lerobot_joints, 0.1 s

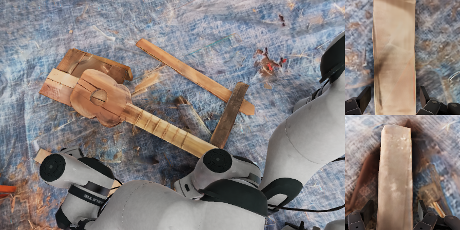R joints 56 29 1 -129 53 170 -80, 333 209 13, 2 31 -95, 100 -8 0, 73. L joints 2 48 -2 -89 3 136 1, 696 260 8, -1 0 -100, -5 -100 0, 78. Camera 397 238 1000, 11 -30 -95, -94 -34 0
{"right_j1.pos": 56.4, "right_j2.pos": 29.2, "right_j3.pos": 1.1, "right_j4.pos": -128.9, "right_j5.pos": 53.0, "right_j6.pos": 170.1, "right_j7.pos": -80.0, "right_grip.pos": 81, "left_j1.pos": 1.7, "left_j2.pos": 48.2, "left_j3.pos": -2.4, "left_j4.pos": -88.9, "left_j5.pos": 2.9, "left_j6.pos": 136.5, "left_j7.pos": 0.5, "left_grip.pos": 87}

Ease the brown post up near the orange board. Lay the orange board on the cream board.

{"right_j1.pos": 57.6, "right_j2.pos": 26.6, "right_j3.pos": -0.4, "right_j4.pos": -130.4, "right_j5.pos": 51.0, "right_j6.pos": 168.9, "right_j7.pos": -77.9, "right_grip.pos": 100, "left_j1.pos": 1.7, "left_j2.pos": 46.1, "left_j3.pos": -2.5, "left_j4.pos": -90.4, "left_j5.pos": 2.8, "left_j6.pos": 136.2, "left_j7.pos": 0.5, "left_grip.pos": 99}
